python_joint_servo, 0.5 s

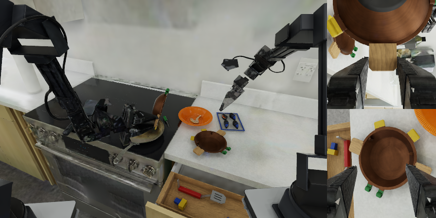R joints -11 36 -6 37 75 -83, 455 -273 175, -6 60 -80, 80 -45 -40, 60. L joints -21 30 45 47 -69 -89, 345 10 200, 44 -88 -18, -7 -23 97, 34. Camera -186 16 596, 84 -6 -54, -8 -100 0
right.servo_j([-0.199, 0.629, -0.104, 0.650, 1.307, -1.453])
right.gripper.move(0.060)
left.servo_j([-0.365, 0.530, 0.793, 0.821, -1.212, -1.546])
left.gripper.move(0.034)

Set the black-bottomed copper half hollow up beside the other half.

right.servo_j([-0.249, 0.631, -0.125, 0.795, 1.419, -1.288])
left.servo_j([-0.513, 0.618, 0.755, 0.778, -1.409, -1.679])
left.gripper.move(0.000)
